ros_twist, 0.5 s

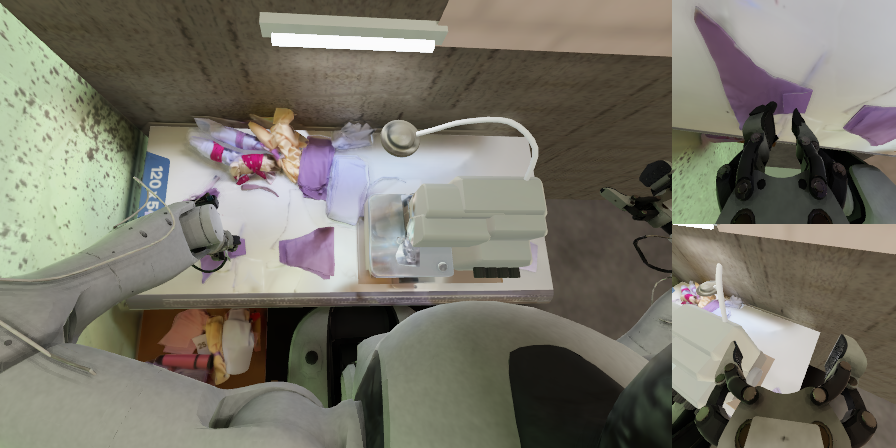R 354 -439 325, 88 37 -30, 39 -92 -2, 121. L 291 423 38, 0 0 -100, 22 -97 0, 18. Camera 158 198 864, 22 -8 -97, -6 -100 7

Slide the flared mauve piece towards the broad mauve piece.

right_twist: {linear: {x: 0.000, y: 0.000, z: 0.000}, angular: {x: 0.00, y: 0.00, z: 0.00}}
right_gripper: {position: 0.121}
left_twist: {linear: {x: 0.000, y: -0.001, z: -0.028}, angular: {x: 0.00, y: 0.00, z: 0.03}}
left_gripper: {position: 0.020}
